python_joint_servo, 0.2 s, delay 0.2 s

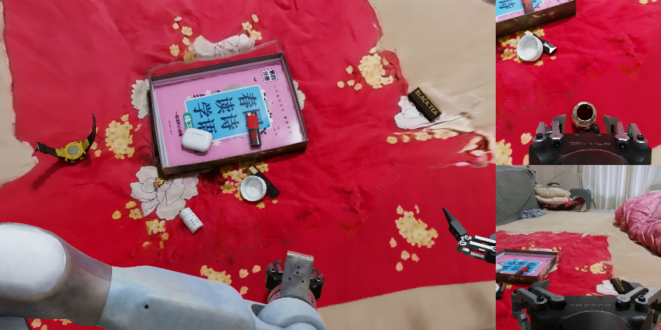R joints -97 63 71 134 39 -35 -25, 415 -327 197, 92 27 -29, 28 -96 -1, 103. L joints 143 69 -94 -126 -141 -10 -68, 366 -39 44, 46 -18 -87, -33 -94 2, 56. Camera 184 75 1030, 37 -5 -93, -13 -99 0
right.servo_j([-1.685, 1.098, 1.242, 2.344, 0.688, -0.607, -0.429])
right.gripper.move(0.103)
left.servo_j([2.491, 1.213, -1.636, -2.203, -2.460, -0.179, -1.194])
left.gripper.move(0.056)

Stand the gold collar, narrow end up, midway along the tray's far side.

left.servo_j([2.503, 1.240, -1.590, -2.156, -2.447, -0.195, -1.150])
left.gripper.move(0.024)
